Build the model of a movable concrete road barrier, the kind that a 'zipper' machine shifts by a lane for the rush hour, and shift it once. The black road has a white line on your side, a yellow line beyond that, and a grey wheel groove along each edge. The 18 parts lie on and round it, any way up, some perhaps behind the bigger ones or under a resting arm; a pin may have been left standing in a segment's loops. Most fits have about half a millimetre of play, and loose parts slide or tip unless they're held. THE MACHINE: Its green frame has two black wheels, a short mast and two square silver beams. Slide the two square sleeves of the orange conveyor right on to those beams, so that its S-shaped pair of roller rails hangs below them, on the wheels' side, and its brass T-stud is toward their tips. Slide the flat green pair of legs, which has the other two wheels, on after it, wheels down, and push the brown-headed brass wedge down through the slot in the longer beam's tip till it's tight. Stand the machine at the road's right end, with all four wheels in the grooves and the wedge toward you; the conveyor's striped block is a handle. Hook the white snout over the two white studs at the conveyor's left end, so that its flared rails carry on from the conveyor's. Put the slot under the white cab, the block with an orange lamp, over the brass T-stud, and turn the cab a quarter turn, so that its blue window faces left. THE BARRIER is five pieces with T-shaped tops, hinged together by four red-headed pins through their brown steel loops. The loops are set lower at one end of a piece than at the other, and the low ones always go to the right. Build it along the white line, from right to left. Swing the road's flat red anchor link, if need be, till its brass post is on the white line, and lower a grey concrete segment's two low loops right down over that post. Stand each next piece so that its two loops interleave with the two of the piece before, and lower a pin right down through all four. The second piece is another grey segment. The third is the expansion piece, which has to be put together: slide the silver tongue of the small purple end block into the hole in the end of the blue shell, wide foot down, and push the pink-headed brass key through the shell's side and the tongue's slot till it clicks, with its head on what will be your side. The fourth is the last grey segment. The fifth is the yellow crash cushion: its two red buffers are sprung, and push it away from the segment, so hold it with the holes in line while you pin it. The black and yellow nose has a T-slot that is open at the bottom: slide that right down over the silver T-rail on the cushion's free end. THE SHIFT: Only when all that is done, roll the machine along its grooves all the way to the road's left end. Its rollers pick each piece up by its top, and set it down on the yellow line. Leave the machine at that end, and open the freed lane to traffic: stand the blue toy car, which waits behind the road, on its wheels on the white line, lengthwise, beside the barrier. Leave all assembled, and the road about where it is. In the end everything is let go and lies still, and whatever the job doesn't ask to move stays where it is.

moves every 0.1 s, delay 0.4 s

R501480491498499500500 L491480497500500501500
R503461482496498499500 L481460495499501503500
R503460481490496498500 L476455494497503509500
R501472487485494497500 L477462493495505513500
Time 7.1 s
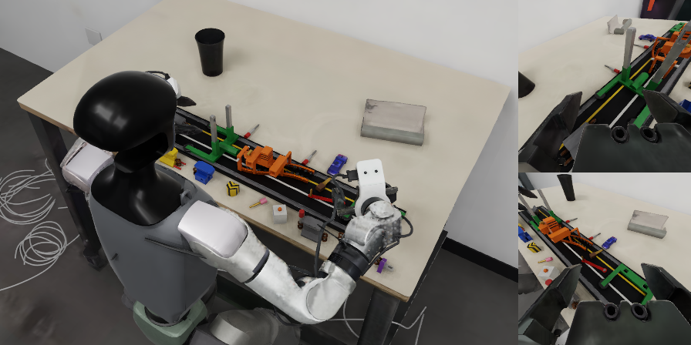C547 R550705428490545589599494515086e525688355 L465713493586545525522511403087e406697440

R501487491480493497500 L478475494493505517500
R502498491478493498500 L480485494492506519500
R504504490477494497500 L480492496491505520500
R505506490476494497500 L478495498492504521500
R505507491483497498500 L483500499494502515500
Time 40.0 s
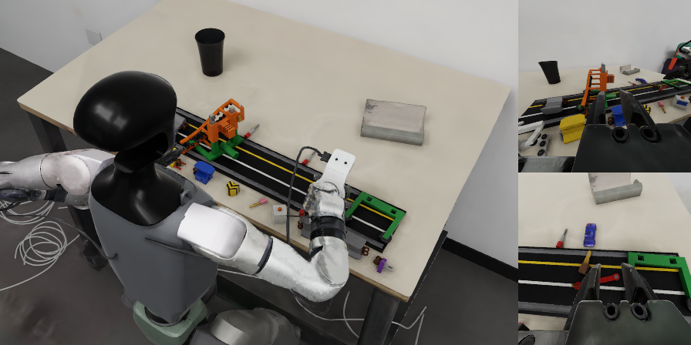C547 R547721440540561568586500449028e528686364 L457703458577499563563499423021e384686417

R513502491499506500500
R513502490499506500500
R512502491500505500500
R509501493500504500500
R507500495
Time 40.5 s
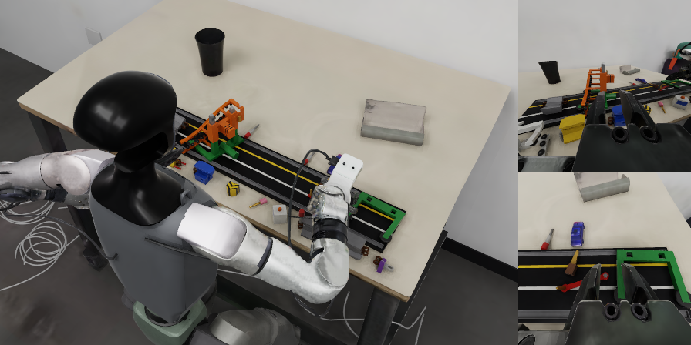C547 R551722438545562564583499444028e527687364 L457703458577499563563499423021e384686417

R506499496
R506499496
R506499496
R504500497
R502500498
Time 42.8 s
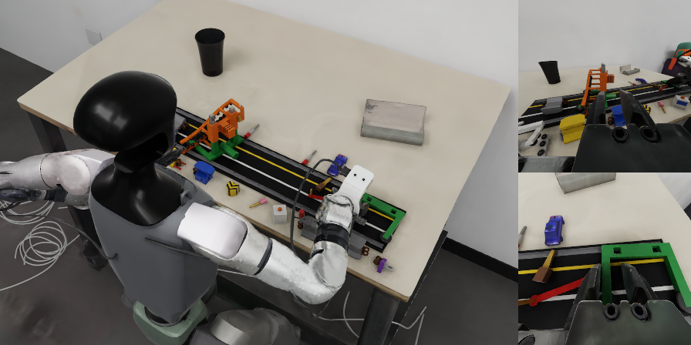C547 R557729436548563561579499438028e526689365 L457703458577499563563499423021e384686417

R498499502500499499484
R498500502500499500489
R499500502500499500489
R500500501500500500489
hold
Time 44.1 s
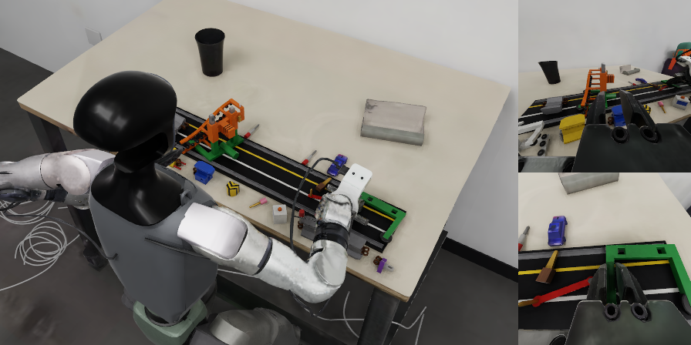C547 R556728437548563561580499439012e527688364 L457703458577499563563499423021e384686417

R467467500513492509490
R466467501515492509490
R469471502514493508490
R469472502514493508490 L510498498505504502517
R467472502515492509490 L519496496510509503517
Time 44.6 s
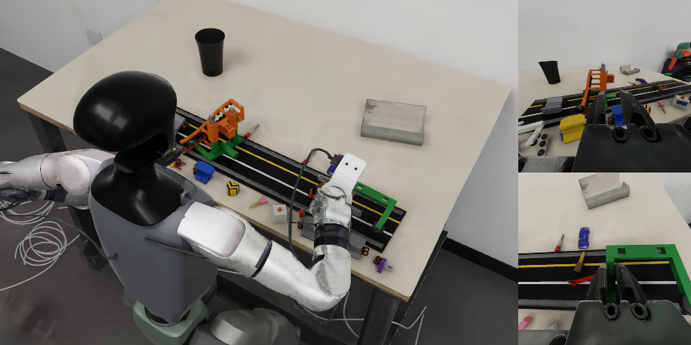C547 R546715436537558572585511448012e527685358 L457703458577499563563499423021e384686418

R472477501513493507490 L521497495511510503510
R470477501514492507490 L522499494511511504500
R467477501515491507490 L526498494513512504500
R473482501512493506490e490512493 L521498495510510504500
R474483501514492505490e488515494 L522499495511510504500
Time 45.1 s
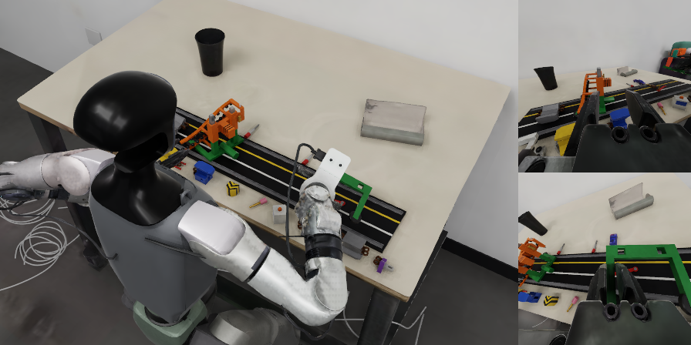C547 R532705437522546586587530462012e525685352 L462701457582494558558506419037e385688420

R472484501516490505490 L526498494513512505500
R470485500518488505490 L532495494517514505500
R471484501519487504490 L533497493517514506500
R475488500519487504490 L533498493517514506500
R475492500519487504490 L533498494517514506500
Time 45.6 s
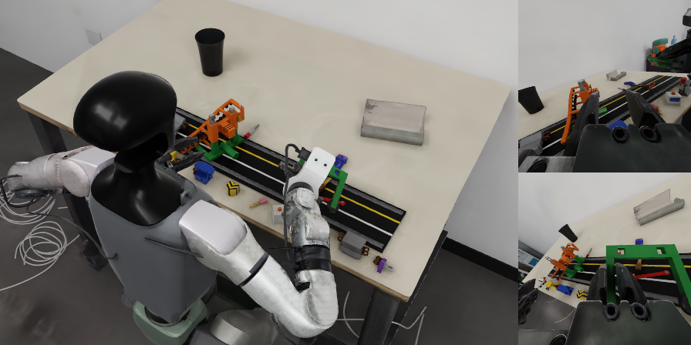C547 R519698437506530595588544481012e521690349 L472699455590489542543523413037e390692425

R480495499519488504490 L533497494517514506500
R482497499519488504490 L533497495517514506500
R485499498519489504490 L533497495517514506500
R486500498519489504490 L533496495517514506500
R488501498518490504490 L531496496516513505500
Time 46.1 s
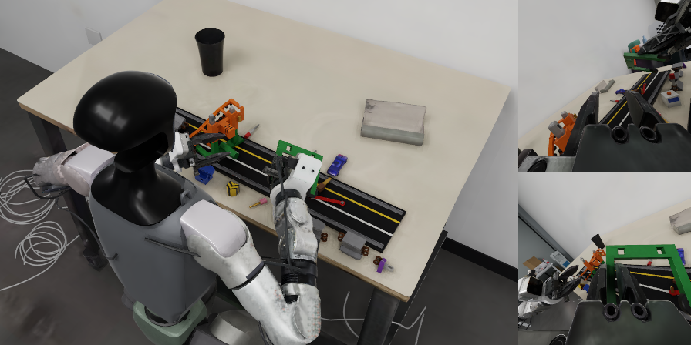C547 R509692439487500599585551512012e514696348 L487696452598487517521548415037e399696434

R490501498516491503490 L528497497514511504500
R491500498514493503490 L523497498511509503500
R494501498508495502490 L513497500507506502500
R495501498504497502490 L511496501506504501500
R496501498 L511495501506504501500
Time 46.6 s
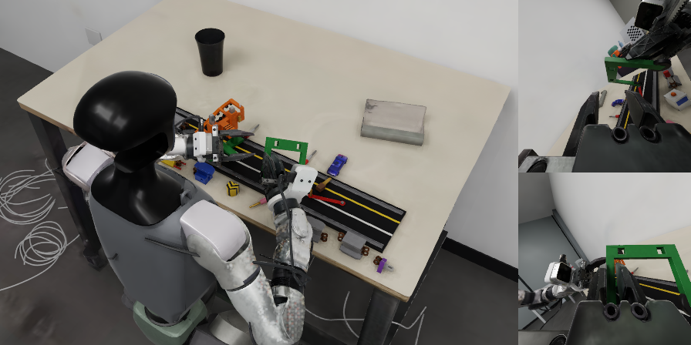C547 R504691439473471592579548538012e509702351 L501693449599492493500568427037e411697442

R496500498 L513493500507504500500
R496500499 L511493500506504500500
R496500499 L510493501506504500500
R497500499 L510493501505503500500
R498499499 L510493501505503500500e513500503
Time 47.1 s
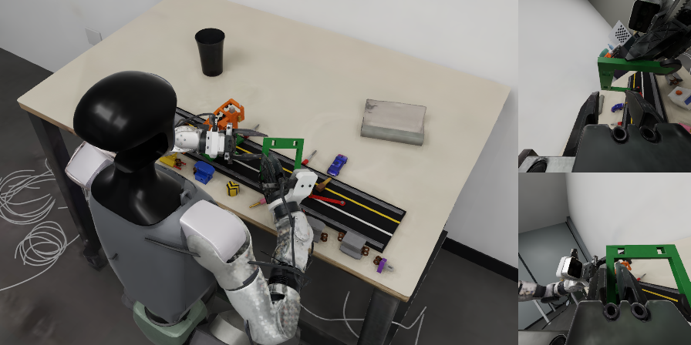C547 R503691439470464589577545544012e507704353 L507693448599497485492575434037e418697445

L509493501504503499500
L506491503504501498500
L503490505503500498500
L502490503502500498500
L502490503
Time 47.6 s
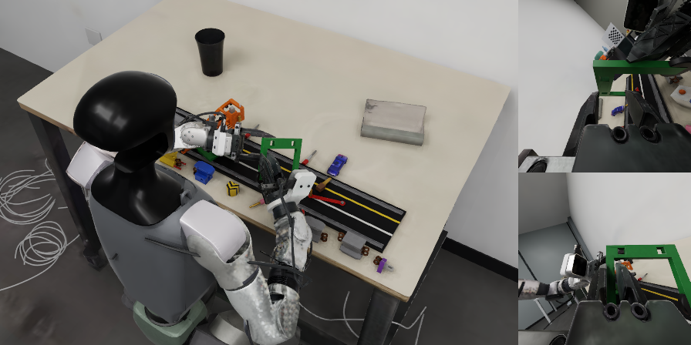C547 R502691438469464588576546545012e507705353 L510694446598500479486578439037e421696446

L502490504502499498500
L501493503
L501496502
L501497500
L500498500
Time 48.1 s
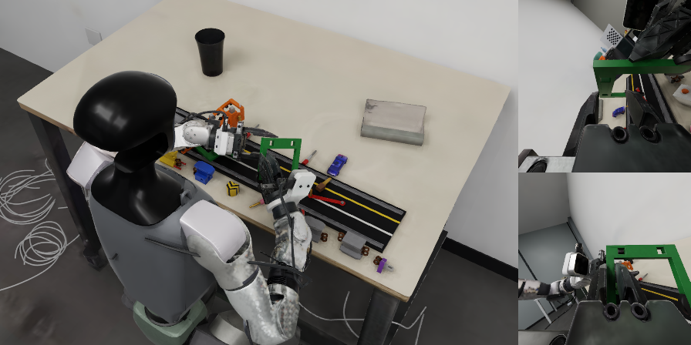C547 R502691438469464588576546545012e507705353 L511692447598500478487579440037e423696447

hold
hold
hold
hold
L505499499
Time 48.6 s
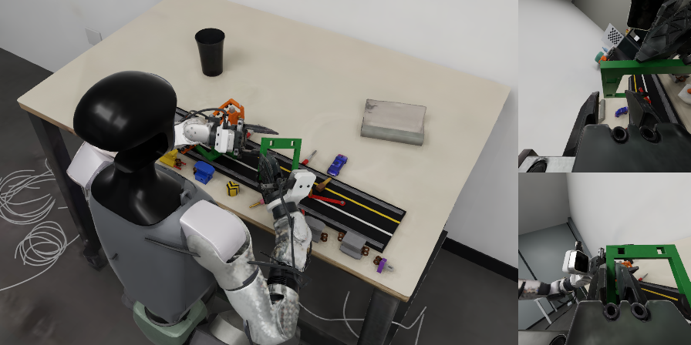C547 R502691438470464588576546545012e507705353 L511692447598499479488580441037e423696447

L509498499499500499500
L511499498
L509502500
L509503499
L509503498
L509503498
L508504498
L505504499
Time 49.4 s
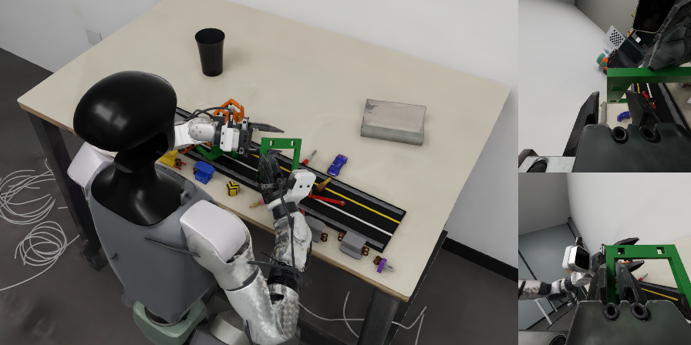C547 R502691438470464588576546545012e507705353 L515690447598497479489579440037e426696447

L502504499
L501503500
L501503499
L501503499500500501463
L501503499500500501463
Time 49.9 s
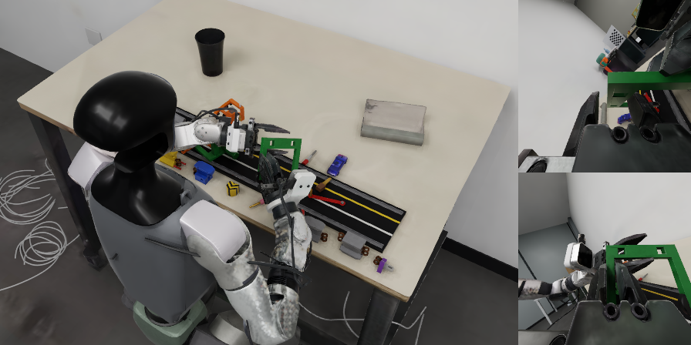C547 R502691438470464588576546545012e507705353 L517690446598498479489579440037e428696447

L501502500500500500477
L501501501499499500479
L501500501500500500479
L500500501500500500479
hold
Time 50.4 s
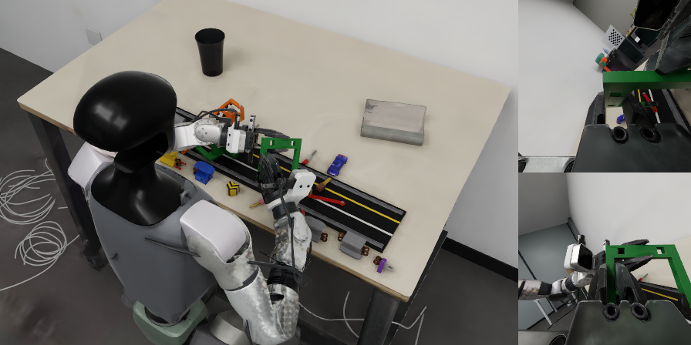C547 R503690438470464588576546545012e507705353 L517691446598498478488579440022e429696447

hold
hold
hold
R500500500500500499514
R499500500500500499512
